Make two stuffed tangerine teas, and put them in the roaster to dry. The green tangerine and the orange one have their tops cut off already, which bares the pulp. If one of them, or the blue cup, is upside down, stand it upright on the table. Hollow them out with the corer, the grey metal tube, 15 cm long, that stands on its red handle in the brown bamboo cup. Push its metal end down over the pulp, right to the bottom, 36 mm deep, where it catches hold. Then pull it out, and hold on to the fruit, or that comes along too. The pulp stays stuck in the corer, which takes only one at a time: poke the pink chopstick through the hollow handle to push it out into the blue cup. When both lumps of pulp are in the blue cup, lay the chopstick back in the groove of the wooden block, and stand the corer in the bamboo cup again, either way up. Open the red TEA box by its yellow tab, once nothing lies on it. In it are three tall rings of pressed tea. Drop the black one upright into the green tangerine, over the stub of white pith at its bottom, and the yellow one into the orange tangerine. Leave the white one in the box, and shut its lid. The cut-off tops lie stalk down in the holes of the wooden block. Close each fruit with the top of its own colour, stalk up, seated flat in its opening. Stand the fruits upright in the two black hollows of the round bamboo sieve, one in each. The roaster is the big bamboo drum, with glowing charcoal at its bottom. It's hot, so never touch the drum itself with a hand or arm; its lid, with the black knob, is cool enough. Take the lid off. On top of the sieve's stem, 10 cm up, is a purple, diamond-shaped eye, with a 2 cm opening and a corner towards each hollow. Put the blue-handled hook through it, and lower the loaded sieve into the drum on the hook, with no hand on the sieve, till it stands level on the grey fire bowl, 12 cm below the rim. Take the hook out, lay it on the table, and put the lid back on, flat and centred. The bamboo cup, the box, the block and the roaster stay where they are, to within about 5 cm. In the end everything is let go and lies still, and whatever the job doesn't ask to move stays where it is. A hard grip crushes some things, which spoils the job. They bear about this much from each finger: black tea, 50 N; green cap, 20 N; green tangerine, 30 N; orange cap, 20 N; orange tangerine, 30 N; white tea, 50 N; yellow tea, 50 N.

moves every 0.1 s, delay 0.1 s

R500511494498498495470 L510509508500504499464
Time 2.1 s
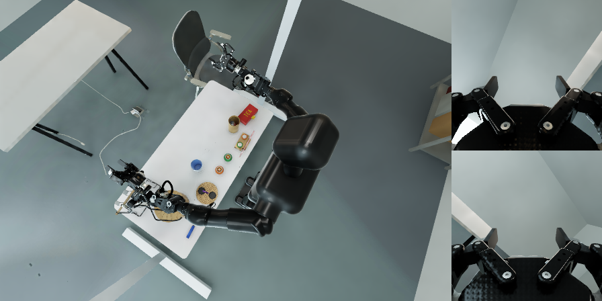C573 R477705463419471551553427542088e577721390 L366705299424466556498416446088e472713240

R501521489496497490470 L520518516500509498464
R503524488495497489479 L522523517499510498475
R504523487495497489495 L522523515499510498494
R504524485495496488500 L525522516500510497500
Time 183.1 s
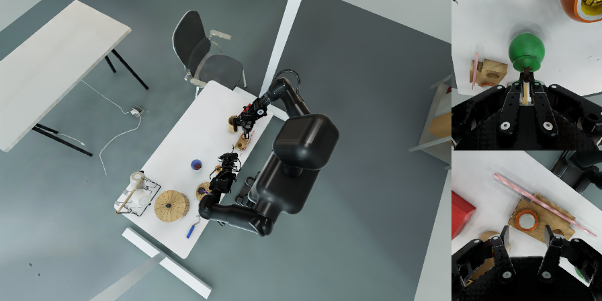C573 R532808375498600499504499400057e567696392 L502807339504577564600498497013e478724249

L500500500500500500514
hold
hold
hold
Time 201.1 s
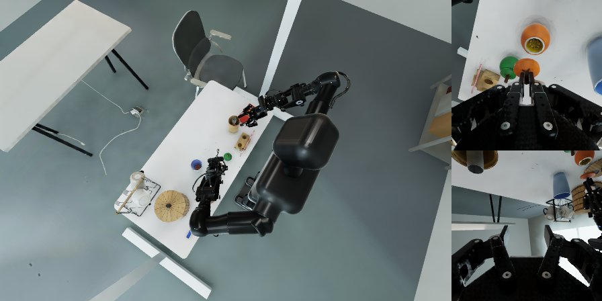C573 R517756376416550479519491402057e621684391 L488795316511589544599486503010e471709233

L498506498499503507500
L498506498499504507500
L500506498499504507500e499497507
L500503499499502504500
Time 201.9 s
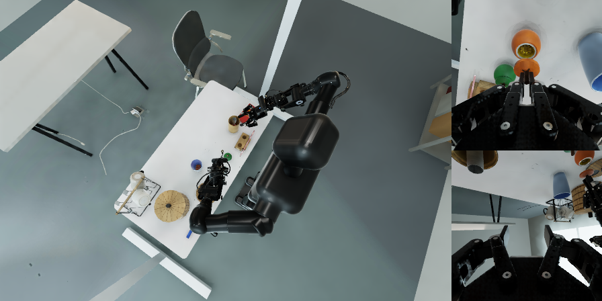C573 R517756376416550479519491402057e621684391 L486798315502591542600499497010e471709235

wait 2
L500508499
L500515499
L501518498
L501510499
L501508499
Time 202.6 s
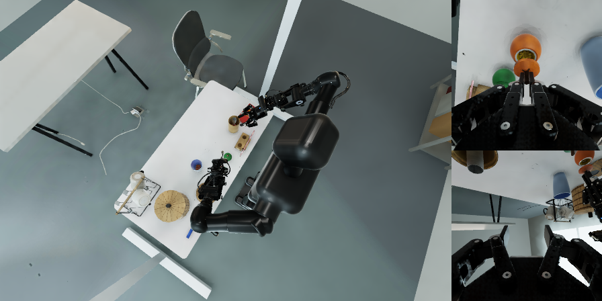C573 R517756376416550479519491402057e621684391 L486802315502591542600499497010e471711236

L500508499
L501509499
L501508500
L501508500
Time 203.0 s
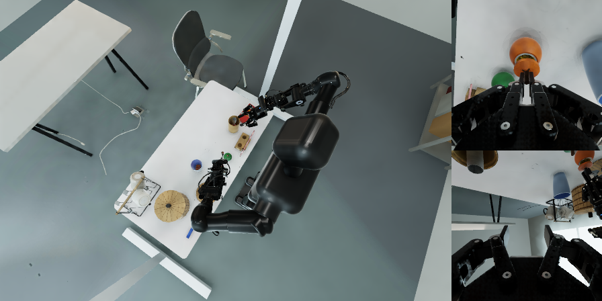C573 R517756376416550479519491402057e621684391 L486805315502591542600499497010e472712237

L501508499
L501508499
L501505499
L500502499
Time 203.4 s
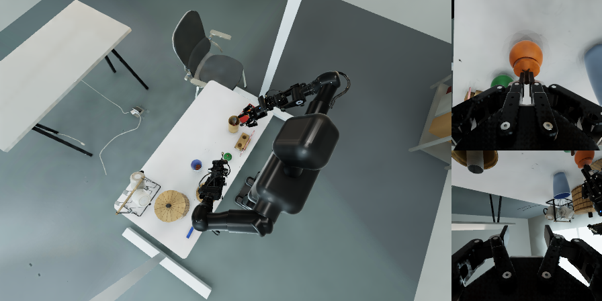C573 R517756376416550479519491402057e621684391 L486808315502591542600499497010e472714237

hold
hold
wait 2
L500501500500500501521
L500501500500500501521
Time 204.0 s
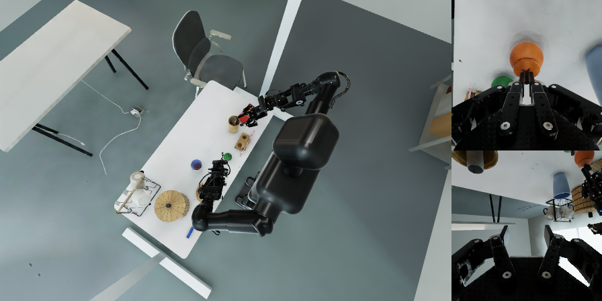C573 R517756376416550479519491402057e621684391 L486808315502591542600499497013e472714237

L501500500500500500514
hold
hold
hold
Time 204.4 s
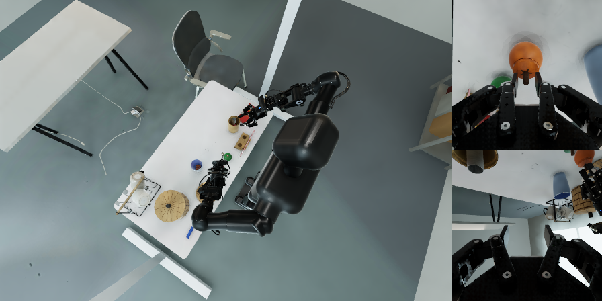C573 R517756376416550479519491402057e621684391 L486808315502591542600499497030e472713237

hold
L500485496
L500470492
L498477491498504505540
L498492490496507509540
L502503492496509509538
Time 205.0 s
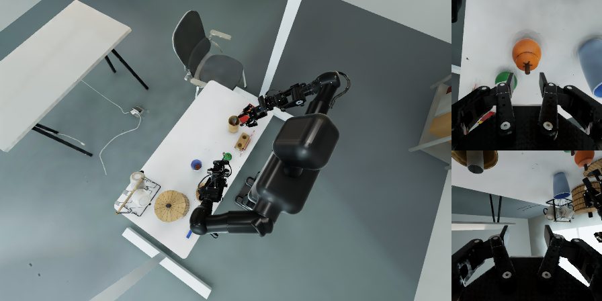C573 R517756376416550479519491402057e621684391 L487801311500592540600503494052e471709235

L502507497497508508519
L502508498497507507508
L502506499498506505500
L502506499498506506500
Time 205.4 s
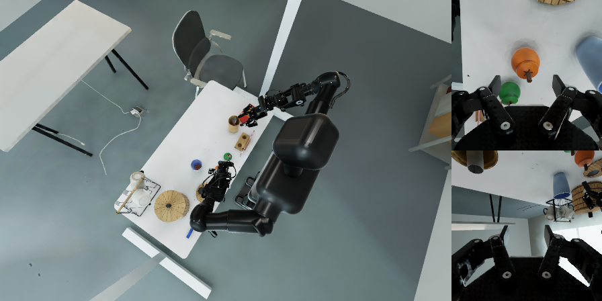C573 R517756376416550479519491402057e621684391 L488804309494593536597514482080e471710238

L500506498497507507500
L503507499497508507500
L501505500498506506500
L501502500499503503500
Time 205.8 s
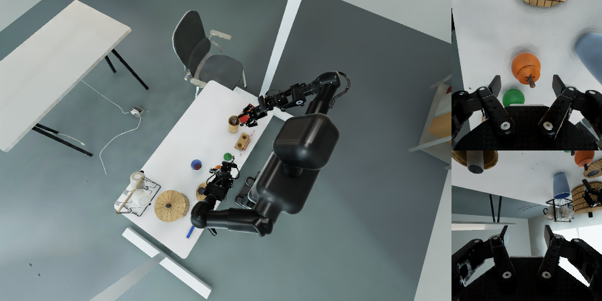C573 R517756376416550479519491402057e621684391 L488806309488593534594521474080e471711241

hold
hold
hold
L498508503
L497517507
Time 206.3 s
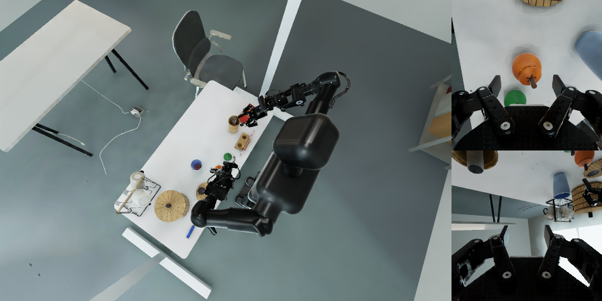C573 R517756376416550479519491402057e621684391 L488807309487593534593523472080e472711242

L497521508
L499519507
L500513504
L500511504
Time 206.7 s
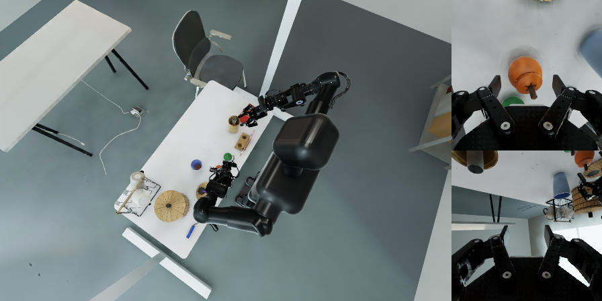C573 R517756376416550479519491402057e621684391 L487814312487593534593523472080e473715245

L499511504
L499510503
L500509502
L499507502
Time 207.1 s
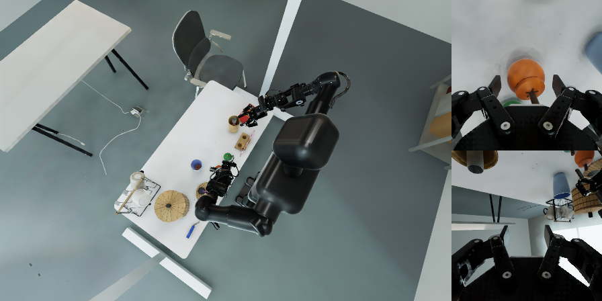C573 R517756376416550479519491402057e621684391 L486818313487593534593523472080e474717247

L499506502
L499507502
L500506502
L501504501
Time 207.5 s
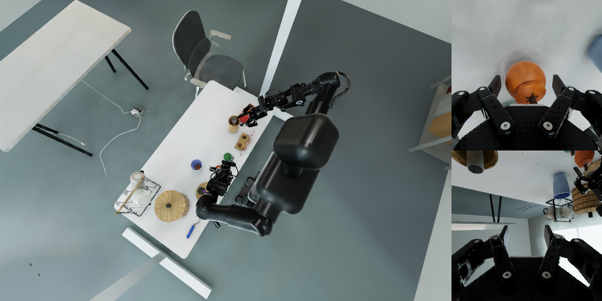C573 R517756376416550479519491402057e621684391 L486820314487593534593523472080e475719248

L500502501
L500502500501499500494
L500501500501499500494
L500501499500500499488
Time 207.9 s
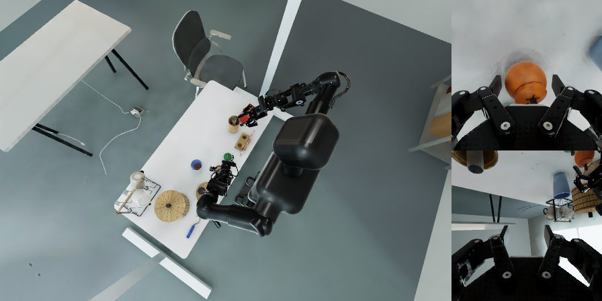C573 R517756376416550479519491402057e621684391 L486821314487593534593523472077e476719249

L500500500500500499488
L497500500500500501488
L498500500500500501489
L500500500500500500493
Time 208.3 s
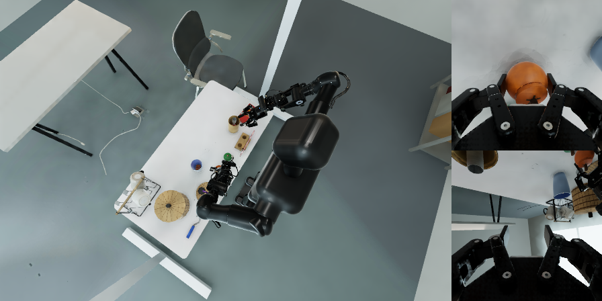C573 R517756376416550479519491402057e621684391 L486821314487593534593523472063e475719249

L500500500500500500494
L500500500500500500494
L500500500500500500494
L500500500500500500504
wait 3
L499487499
L498474498
L484467491501506500500
